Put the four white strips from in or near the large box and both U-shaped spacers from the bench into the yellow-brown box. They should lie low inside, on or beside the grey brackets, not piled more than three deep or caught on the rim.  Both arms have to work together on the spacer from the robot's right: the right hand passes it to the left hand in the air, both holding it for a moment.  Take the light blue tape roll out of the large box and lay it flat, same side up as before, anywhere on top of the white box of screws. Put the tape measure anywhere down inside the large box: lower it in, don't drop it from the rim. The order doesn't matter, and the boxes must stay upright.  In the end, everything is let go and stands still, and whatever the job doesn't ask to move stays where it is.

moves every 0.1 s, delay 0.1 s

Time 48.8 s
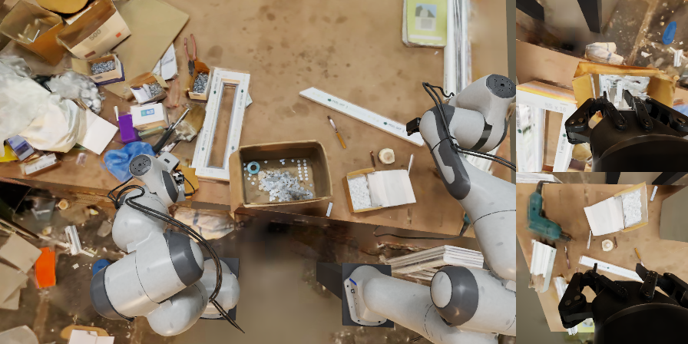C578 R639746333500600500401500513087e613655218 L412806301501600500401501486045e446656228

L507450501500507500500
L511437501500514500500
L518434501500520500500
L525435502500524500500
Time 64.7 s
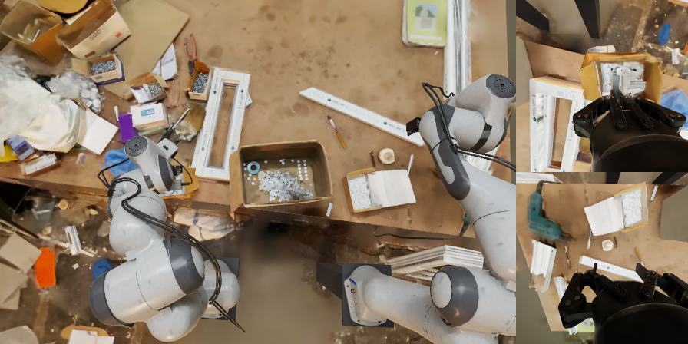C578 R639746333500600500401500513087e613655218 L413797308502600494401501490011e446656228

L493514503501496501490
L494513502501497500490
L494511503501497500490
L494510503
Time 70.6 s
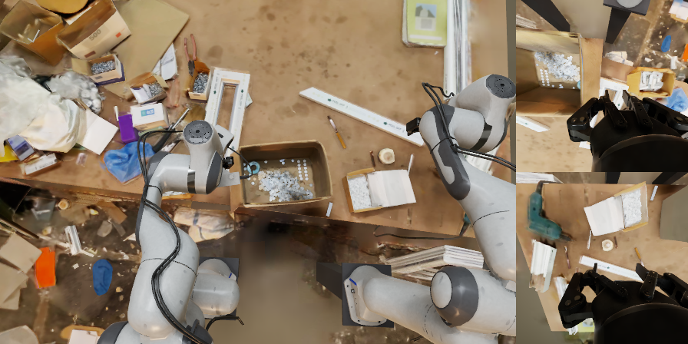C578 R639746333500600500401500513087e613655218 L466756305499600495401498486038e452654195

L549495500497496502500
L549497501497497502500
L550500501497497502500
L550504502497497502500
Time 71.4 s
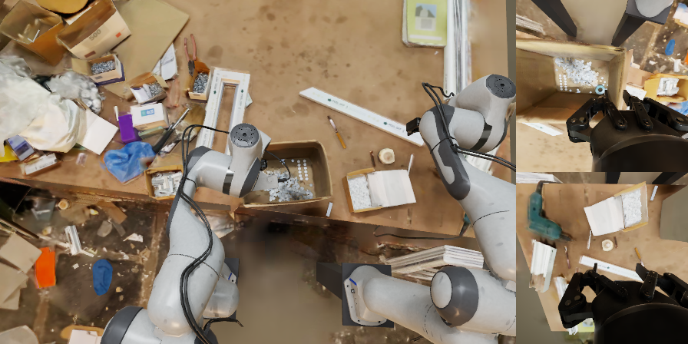C578 R639746333500600500401500513087e613655218 L492758302497600494401496485044e455654199

L543531507498497501500
L538537507498497501500
L534541508499497500500
L528545507499497500500
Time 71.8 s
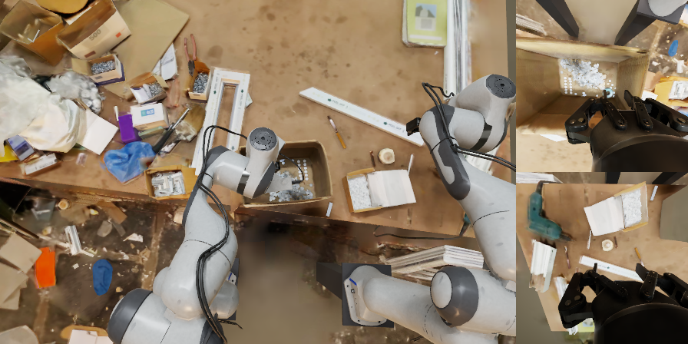C578 R639746333500600500401500513087e613655218 L502767302497600493401496485045e458653207

L524549506499497500500
L518551504499497500500
L513553503
L510553502
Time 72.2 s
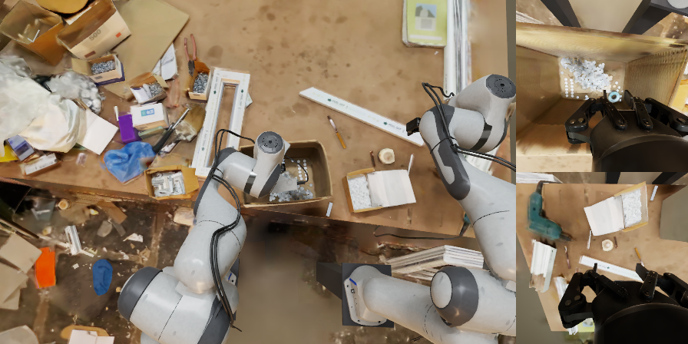C578 R639746333500600500401500513087e613655218 L506779303498600493401497485045e461654216

L508552502
L507539502
L506535502
L506531503
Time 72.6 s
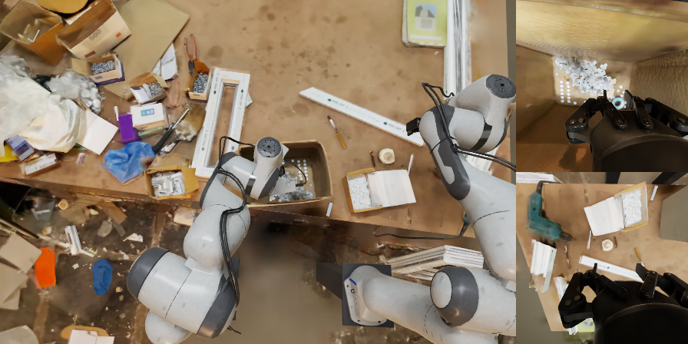C578 R639746333500600500401500513087e613655218 L507792302499600491401498483045e463655224

L505530503501499503500
L505526502501499503500
L505524502
L505521502
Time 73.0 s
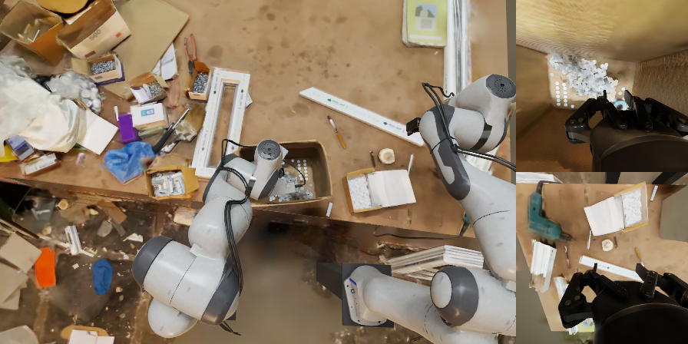C578 R639746333500600500401500513087e613655218 L507798303499600491401497483045e465656229

L505519502
L505518502
L505517502
L505517502
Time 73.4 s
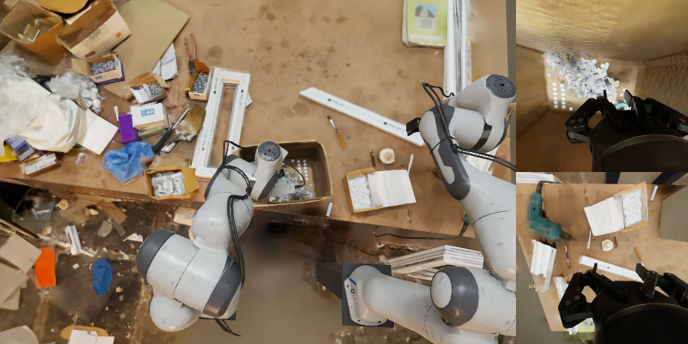C578 R639746333500600500401500513087e613655218 L507801303499600491401497483045e465657232

L504517502
L504514502
L504511502
L504508502
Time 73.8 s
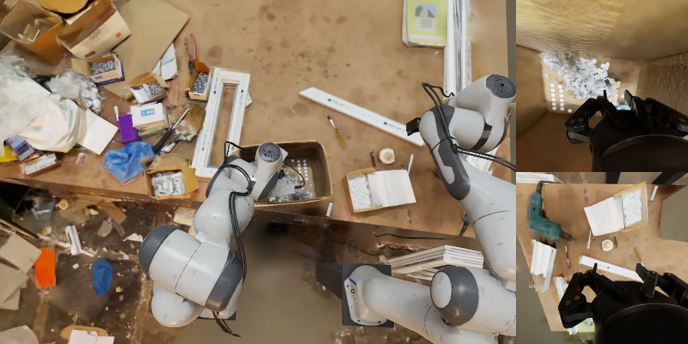C578 R639746333500600500401500513087e613655218 L507804303499600491401497483045e466658235

L504507502
L504506502
L503504502
L502503503
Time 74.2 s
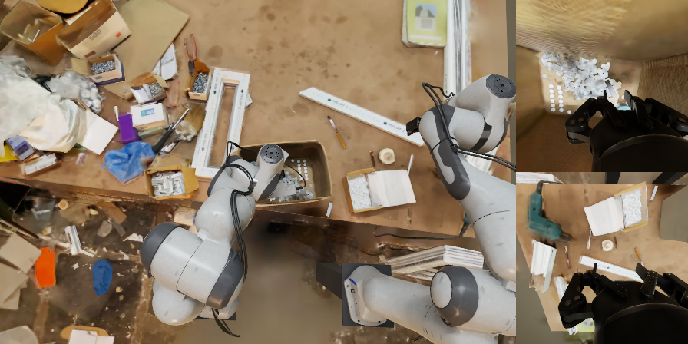C578 R639746333500600500401500513087e613655218 L508805302497600492402496483045e467658235

L502502503
L502501504
L502501503
L502501503
L502501503
L502501503
L502501503
L502501503
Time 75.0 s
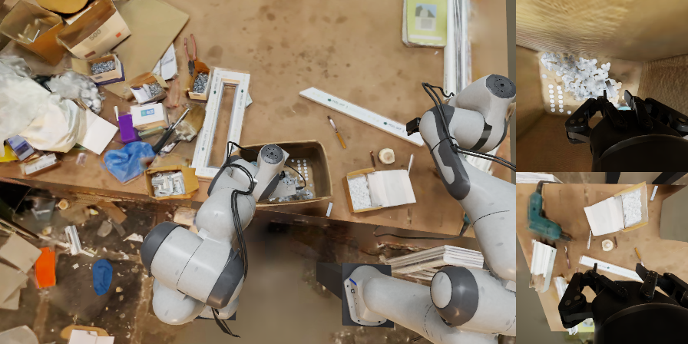C578 R639746333500600500401500513087e613655218 L508805302497600492402496483045e467659236

L501501503
L500501503
L500501502
hold
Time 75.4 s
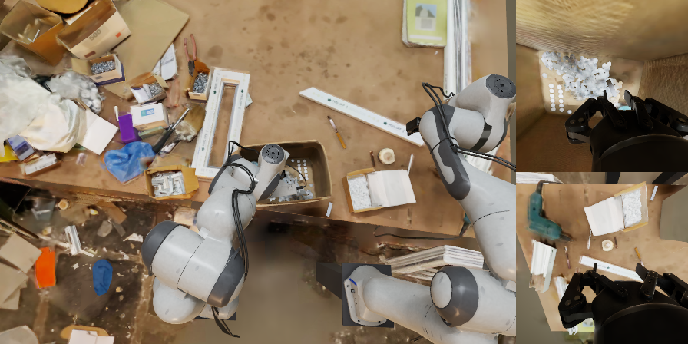C578 R639746333500600500401500513087e613655218 L508806303497600492402496482045e467659236

hold
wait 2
L499511500
L498519500499501500500
L499526499
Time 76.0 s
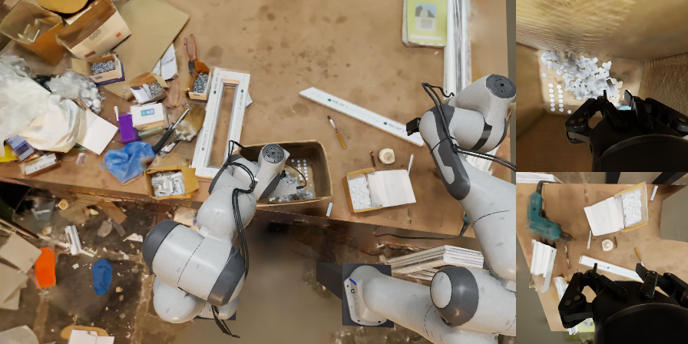C578 R639746333500600500401500513087e613655218 L508807303497600493402495483045e467660238

L499522499
L500520500
L501516501
L501513501
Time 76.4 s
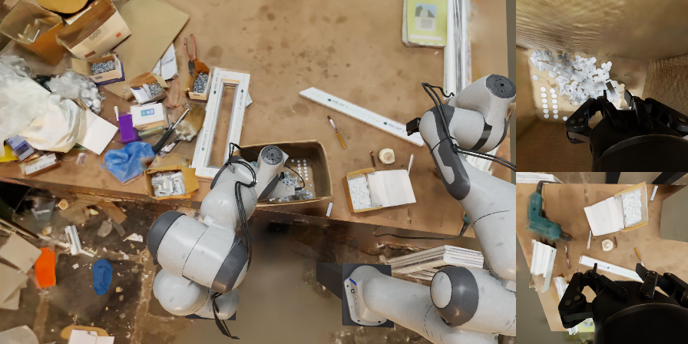C578 R639746333500600500401500513087e613655218 L507814303497600491401495483045e469662243

L501510501
L501509501
L501508501
L501508501
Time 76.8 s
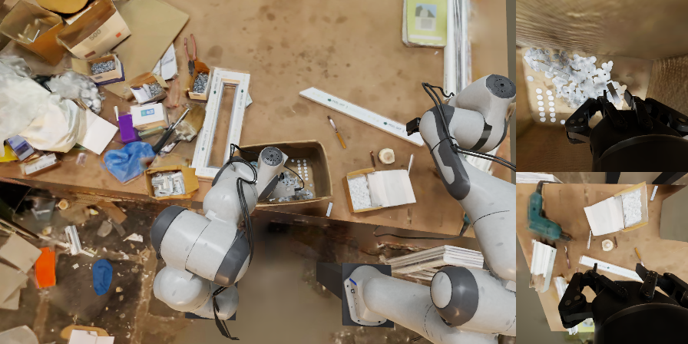C578 R639746333500600500401500513087e613655218 L507817303497600491401495483045e469663245

L501508501
L501507501
L501506501
L500505500
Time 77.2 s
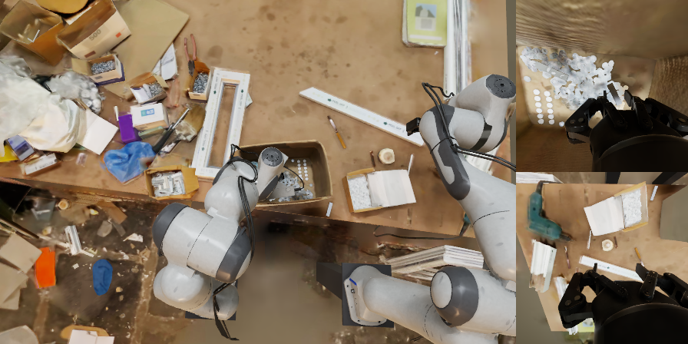C578 R639746333500600500401500513087e613655218 L508818303497600492401495484045e470664246

L500505500
L500505500
L500505500500500499460
L500505500500500499460
L500505499499500499460
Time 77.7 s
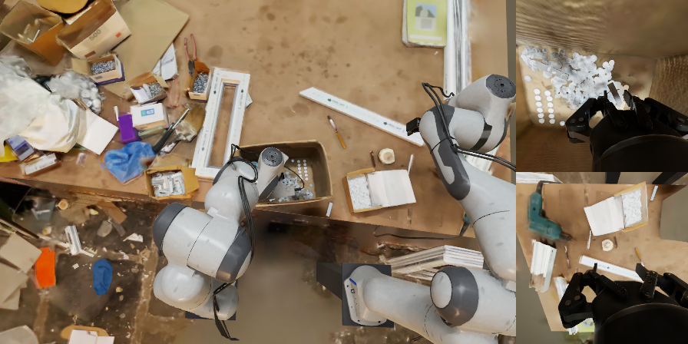C578 R639746333500600500401500513087e613655218 L508818304497600493401496484032e470664246

L498506497499500500468
L497506496498500500478
L497506496498500500488
L497506496498500500488
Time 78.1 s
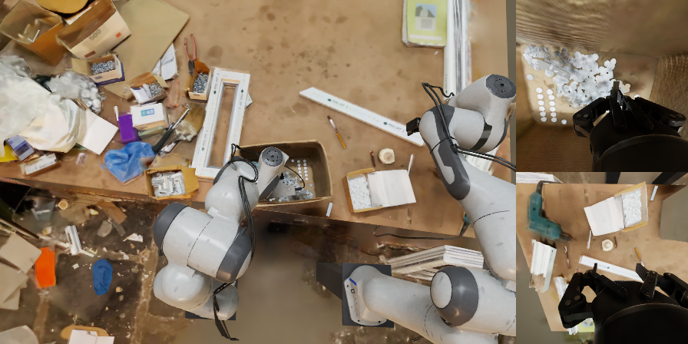C578 R639746333500600500401500513087e613655218 L509818304497600493401496484011e470664246

L497506496498500500488
L497506496
L497506496
L497506496
L497506496
L497506496
L497506496
L497506496
L497506496
L497506496
L497506496
L497506496
L497506496
L496489496
L496472496498501500490
L496449495
L497427496499502499490
L498411495
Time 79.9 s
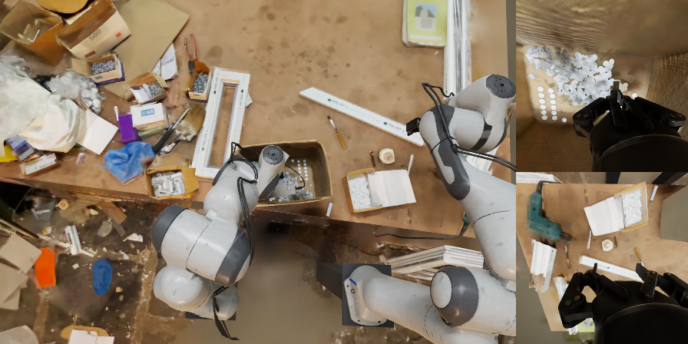C578 R639746333500600500401500513087e613655218 L508811305496600492401495484011e468661241

L497427493
L496427490
L496428489
L497422488
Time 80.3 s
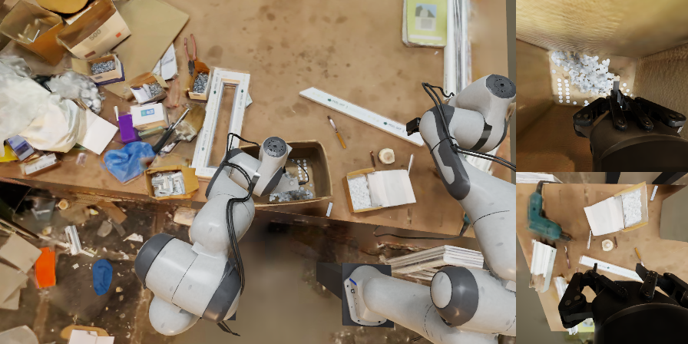C578 R639746333500600500401500513087e613655218 L508791305496600493401495484011e464656226

L493416490
L489413491
L477423491
L467434491
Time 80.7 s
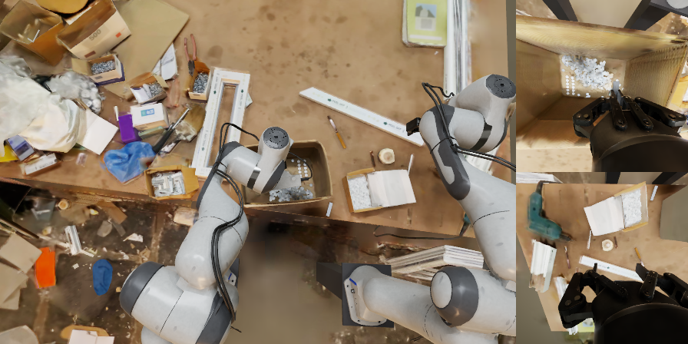C578 R639746333500600500401500513087e613655218 L506768305495600493401494484011e460653213

L459453491498501497490
L456467491498501497490
L455480490498501497490
L454489490499502497490
